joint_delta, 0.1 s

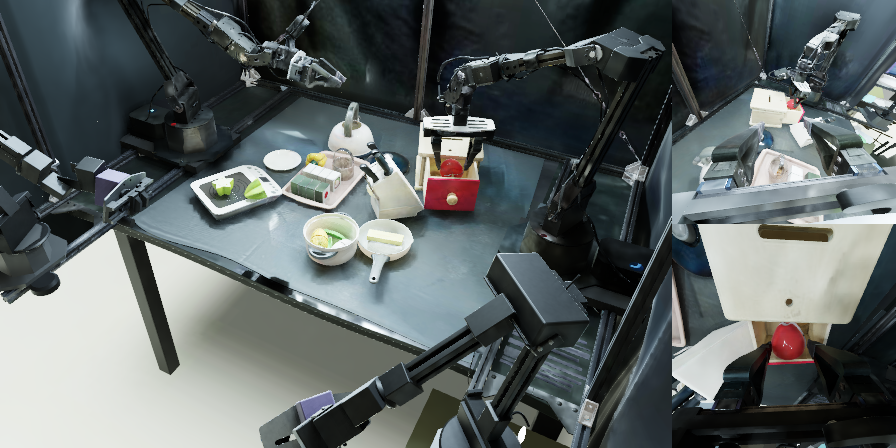R joints -23 -9 36 0 61 44, 106 -207 105, 1 1 -100, 41 -91 0, 50. L joints 18 -23 58 3 -25 -18, 117 90 241, 27 -95 -18, -91 -31 28, 59. Camera -948 -481 799, 68 37 -63, 48 -88 0

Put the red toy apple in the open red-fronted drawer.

R499532516505467496487
